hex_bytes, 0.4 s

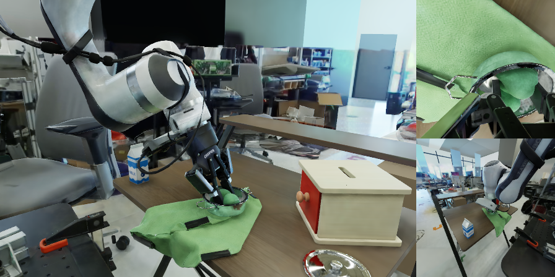R 35 277 549, 40 91 -13, 54 -12 83, 40. Camera 309, 0 26 97, 100 0 0

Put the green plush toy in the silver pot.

80281380E8008008006A3
